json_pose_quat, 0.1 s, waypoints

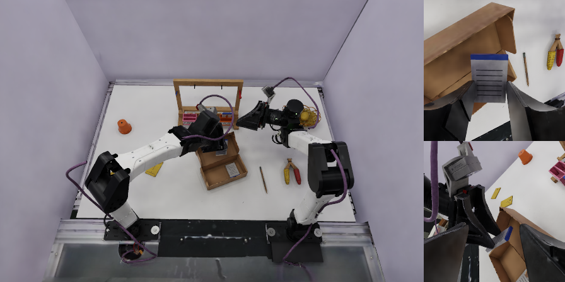R 367 -99 229, 20 98 0, 67 -13 -73, 65. L 296 -23 154, 48 -45 -75, -11 -88 46, 43. Camera -149 10 974, 50 0 -87, 1 -100 1
{"right": {"position": [0.367, -0.099, 0.229], "rotation": [0.630, -0.680, -0.190, -0.324], "gripper": 0.065}, "left": {"position": [0.296, -0.023, 0.154], "rotation": [0.245, 0.936, 0.009, 0.253], "gripper": 0.043}}

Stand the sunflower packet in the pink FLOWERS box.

{"right": {"position": [0.359, -0.069, 0.232], "rotation": [0.685, -0.639, -0.200, -0.289], "gripper": 0.070}, "left": {"position": [0.303, -0.023, 0.188], "rotation": [0.346, 0.899, -0.060, 0.262], "gripper": 0.032}}
